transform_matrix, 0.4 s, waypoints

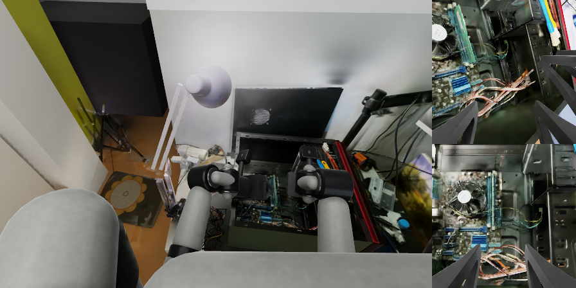R 436 -188 231, 53 -7 -84, -12 -99 0, 44. L 421 -80 227, 27 -73 -63, -33 -68 65, 55. Base. Camera 66 60 803, 69 1 -72, 1 -100 0
right matrix: 0.836 -0.124 0.535 0.436 -0.102 -0.992 -0.071 -0.188 0.540 0.005 -0.842 0.231; gripper: 0.044
left matrix: 0.907 -0.327 0.267 0.421 -0.032 -0.684 -0.729 -0.080 0.421 0.653 -0.630 0.227; gripper: 0.055
base: 0.000 0.000 0.000

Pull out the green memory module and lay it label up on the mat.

right matrix: 0.835 -0.121 0.537 0.437 -0.101 -0.993 -0.066 -0.188 0.541 0.001 -0.841 0.231
left matrix: 0.908 -0.324 0.267 0.421 -0.030 -0.683 -0.730 -0.080 0.419 0.654 -0.630 0.226; gripper: 0.054
base: 0.019 0.003 0.006
